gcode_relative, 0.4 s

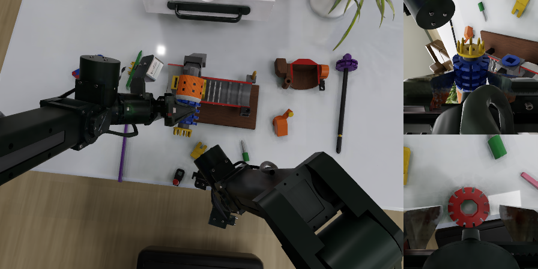R 273 -49 15, 14 -3 -99, -22 -98 0, 79. L 398 66 203, 25 -79 -56, 25 61 -75, 56. Camera 207 12 773, 24 2 -97, 7 -100 0

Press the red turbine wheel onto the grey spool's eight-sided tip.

T1 G91 G1 X-1.2 Y-0.3 Z-1.0 A0.1 B0.4 C-0.7 S75.2
T2 G91 G1 X0.0 Y0.0 Z0.0 A0.0 B0.0 C0.0 S14.8
